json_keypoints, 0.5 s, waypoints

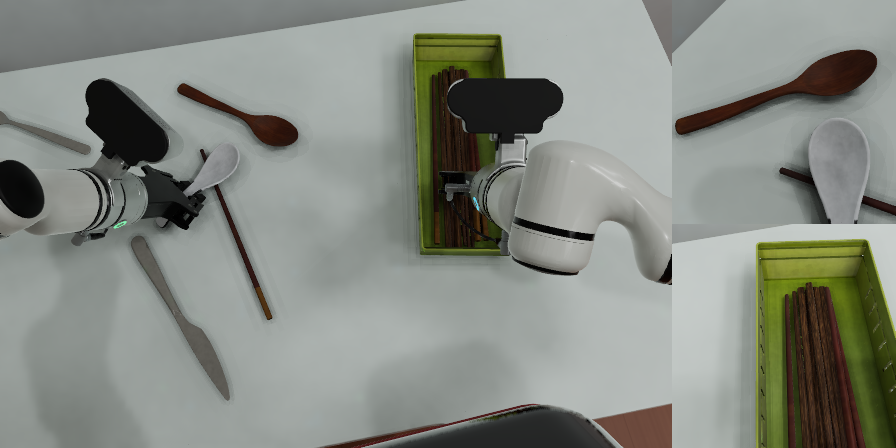R 420 -205 50, 48 -12 -87, -26 -97 -1, 15. L 497 123 15, 35 -37 -86, -83 -55 -10, 17. Camera 110 33 781, 37 -9 -92, -24 -97 0
{"right": {"points": [361.7, -190.5, 154.4, 424.1, -188.3, 50.5, 415.2, -222.0, 50.3]}, "left": {"points": [455.0, 167.4, 118.5, 481.3, 112.9, 13.2, 512.2, 133.3, 16.9]}}

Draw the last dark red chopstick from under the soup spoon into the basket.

{"right": {"points": [352.6, -137.4, 192.4, 413.8, -125.9, 87.7, 407.5, -166.5, 87.7]}, "left": {"points": [455.1, 167.3, 118.5, 482.7, 113.6, 13.4, 510.9, 132.3, 16.8]}}
